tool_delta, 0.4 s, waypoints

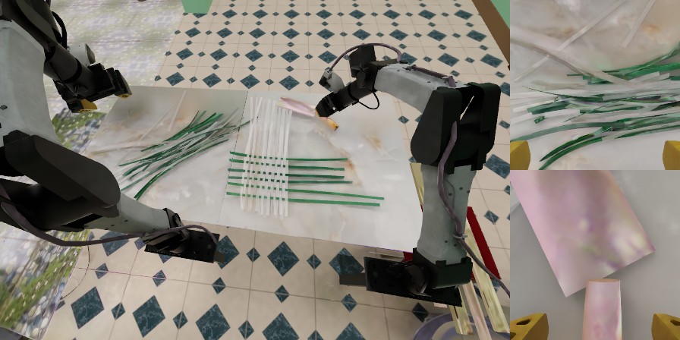R 214 560 554, -44 82 36, 76 14 63, 55. L -395 334 398, -19 90 40, 90 0 43, 70. Camera 619, -6 88 48, 100 7 0

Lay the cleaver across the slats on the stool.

R478504529505496504499 L500500500500500500499
